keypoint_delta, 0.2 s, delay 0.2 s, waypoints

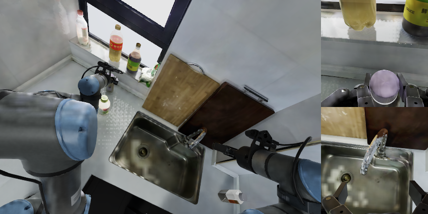R 453 436 140, 10 89 44, 97 0 -23, 88. L -74 681 606, 19 57 80, 97 0 -23, 39. Camera 695, 31 79 53, 93 -37 0

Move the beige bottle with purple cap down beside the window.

L502513499462499509537499491
